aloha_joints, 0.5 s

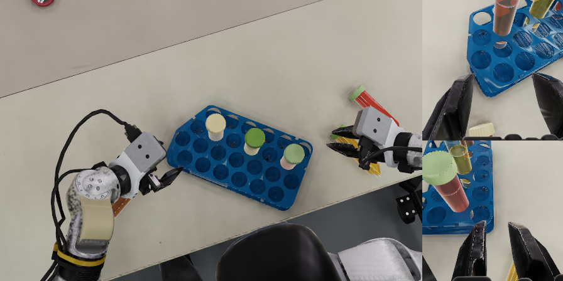R joints 24 -51 -33 -26 32 30 62, 204 -226 102, 53 62 -58, 73 -68 -6, 20. L joints -37 46 -16 -20 -20 56 -59, 281 59 101, 20 -74 -64, -96 -28 3, 54. Camera 86 55 963, 22 -9 -97, -37 -93 0
[-0.643, 0.808, -0.283, -0.356, -0.357, 0.974, -1.029, 0.65, 0.420, -0.896, -0.581, -0.459, 0.560, 0.532, 1.080, 0.25]

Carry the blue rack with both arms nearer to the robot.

[-0.643, 0.810, -0.280, -0.358, -0.366, 0.968, -1.032, 0.67, 0.422, -0.892, -0.592, -0.463, 0.563, 0.526, 1.076, 0.25]
